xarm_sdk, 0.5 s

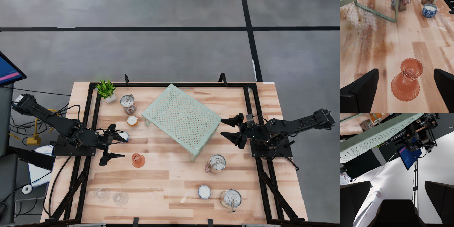R 15 -214 228, 21 98 -2, -86 19 47, 80. L -60 224 150, -8 -84 -53, -100 7 4, 60. Camera -312 11 1056, 43 0 -90, 1 -100 0
right.set_servo_cartesian([15.4, -214.3, 228.3, 92.2, 62.0, 170.0])
right.set_gripper_position(850)
left.set_servo_cartesian([-60.0, 223.7, 149.6, 175.5, -57.6, -90.2])
left.set_gripper_position(637)

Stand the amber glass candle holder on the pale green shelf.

right.set_servo_cartesian([15.3, -214.3, 228.2, 92.2, 62.0, 170.0])
left.set_servo_cartesian([-77.0, 218.7, 123.1, 178.6, -52.1, -95.4])
left.set_gripper_position(635)
